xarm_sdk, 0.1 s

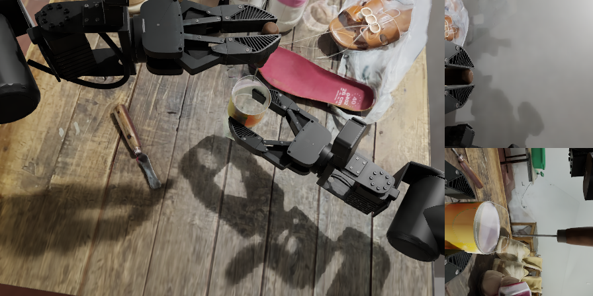R 445 -24 114, 48 86 -16, 88 -48 0, 65. L 455 -23 309, 28 -96 -1, -96 -28 0, 24. Camera 153 28 710, 33 -4 -94, 15 -98 9
right.set_servo_cartesian([445.2, -24.3, 113.7, 178.4, -80.7, 62.7])
right.set_gripper_position(513)
left.set_servo_cartesian([455.2, -22.6, 309.2, 169.8, -89.5, -63.7])
left.set_gripper_position(188)

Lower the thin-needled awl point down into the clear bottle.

right.set_servo_cartesian([445.3, -24.5, 114.0, 178.3, -80.7, 62.8])
right.set_gripper_position(474)
left.set_servo_cartesian([454.9, -22.5, 279.4, 165.5, -89.5, -59.5])
left.set_gripper_position(65)
